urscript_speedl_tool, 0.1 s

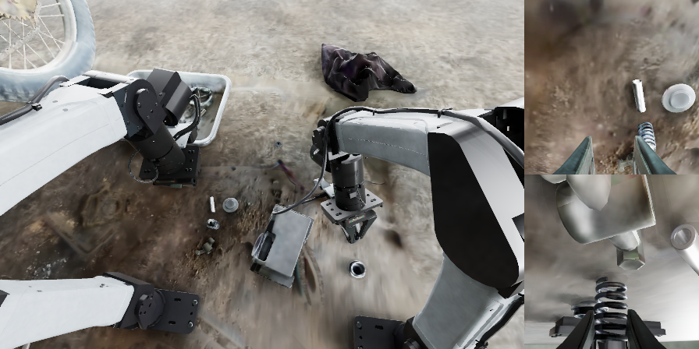R 170 528 116, 21 81 -55, 93 0 36, 21. L -188 453 216, 0 100 0, 100 0 1, 28. Camera 562, -5 89 45, 100 5 0

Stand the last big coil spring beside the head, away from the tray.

speedl(in_tool([0.000, 0.000, 0.000, 0.00, 0.00, 0.00]), a=5) # right
rq_move(230) # right
speedl(in_tool([0.000, 0.000, 0.000, 0.00, 0.00, 0.00]), a=5) # left
rq_move(181) # left
